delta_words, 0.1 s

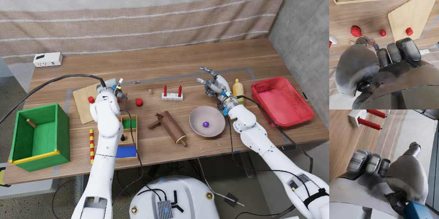R 155 686 620, -97 -6 25, -22 -35 -91, 95, tips -63 -111 233, -62 -224 231, -20 -142 134, 1 -143 131, 21 -149 124. L -193 749 557, 13 99 11, -64 0 77, 19, tips -62 151 217, -64 181 219, -32 149 122, -11 150 120, 9 156 113. Camera 850, 0 84 54, 100 0 0

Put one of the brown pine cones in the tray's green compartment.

Rr500500500 L right 2 down 2 near 19 ccw 1 close 19l500500500
